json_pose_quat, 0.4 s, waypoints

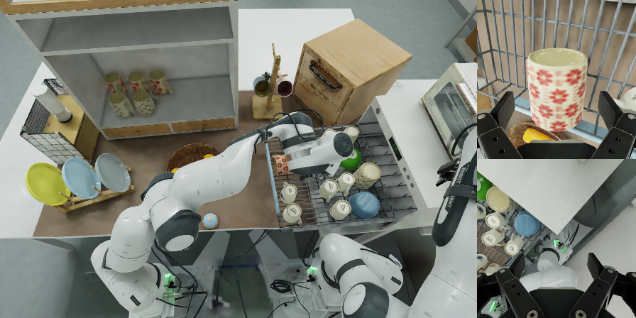R 137 -585 431, -1 0 -100, -73 -68 1, 88. L 382 -224 199, 36 17 -92, -91 -15 -38, 88. Camera -89 18 1090, 49 -2 -87, -5 -100 0
{"right": {"position": [0.137, -0.585, 0.431], "rotation": [0.003, 0.917, -0.398, -0.002], "gripper": 0.088}, "left": {"position": [0.382, -0.224, 0.199], "rotation": [0.184, -0.752, 0.627, -0.084], "gripper": 0.088}}

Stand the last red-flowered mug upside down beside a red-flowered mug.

{"right": {"position": [0.136, -0.585, 0.431]}, "left": {"position": [0.404, -0.215, 0.146], "rotation": [0.180, -0.751, 0.629, -0.090]}}
